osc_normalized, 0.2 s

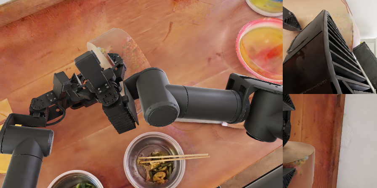R 534 98 260, 84 11 -52, 18 -98 9, 108. L 519 70 151, 26 -90 -35, -96 -28 -1, 70. Camera 178 85 893, 31 -12 -94, -37 -93 0

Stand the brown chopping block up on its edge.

[0.000, 0.001, 0.006, 0.000, 0.000, 0.000, -0.99, -0.003, 0.033, -0.015, 0.000, 0.000, 0.000, -0.29]
